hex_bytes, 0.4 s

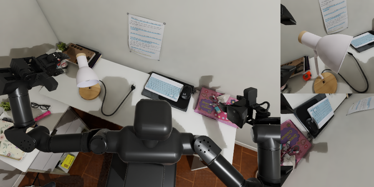R 493 832 410, -27 59 76, 93 -4 36, 105. L -374 690 542, 49 61 62, -56 77 -32, 92. Camera 1064, 1 88 47, 100 -1 0

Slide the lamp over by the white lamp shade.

8008008008008008000007F27238D186D8B3B78229
